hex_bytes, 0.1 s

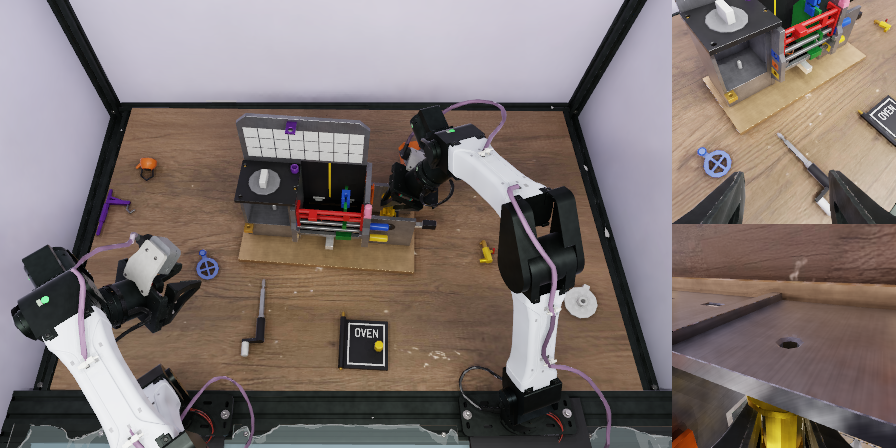R 118 885 577, -45 89 7, 89 46 -9, 19. L -234 740 342, 59 55 59, 74 -8 -67, 43. Camera 979, 1 86 51, 100 -1 0

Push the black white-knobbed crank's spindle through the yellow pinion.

800800800800800800D3977B82C8667BF6D274190D
